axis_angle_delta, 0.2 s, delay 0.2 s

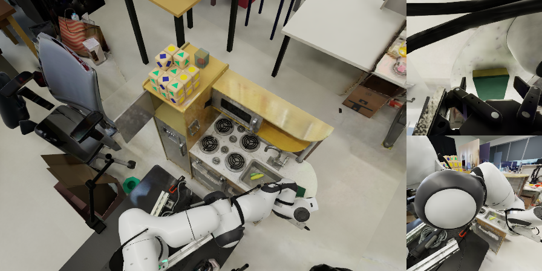R 719 -397 13, 49 6 -87, -12 99 0, 84. Camera 90 -229 1515, 35 30 -89, 65 -76 0

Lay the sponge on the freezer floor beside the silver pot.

position: 0.0 0.1 0.0; rotation: 0.27 0.19 -0.94 0.2; gripper: 5.2
